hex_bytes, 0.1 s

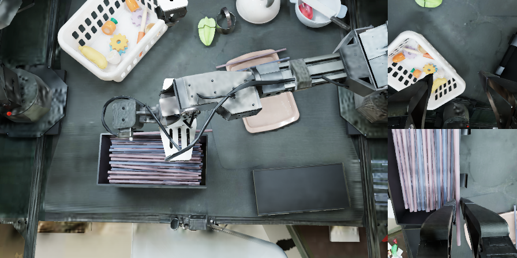R -55 642 130, -17 99 -3, -4 2 100, 4. L -70 558 367, 0 100 1, 26 1 -97, 61. Camera 838, -3 98 21, 100 3 0

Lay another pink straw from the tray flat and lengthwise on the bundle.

85A7A182980C822832FFF80080080080080080001F
